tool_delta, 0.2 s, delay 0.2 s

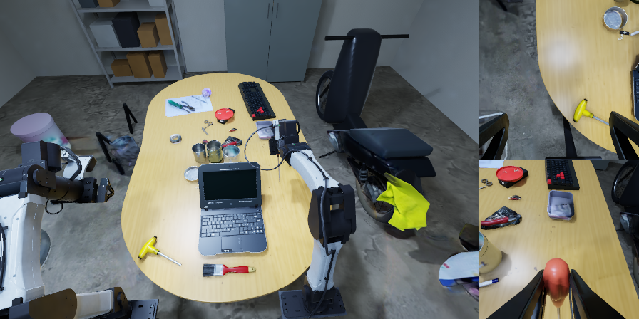R 162 648 678, -5 59 81, 99 -9 12, 25. L -445 555 361, -3 88 48, 100 1 6, 98. Camera 873, 0 75 67, 100 0 0

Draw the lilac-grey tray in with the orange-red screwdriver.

R557502477496533500475 L500500500500500500501
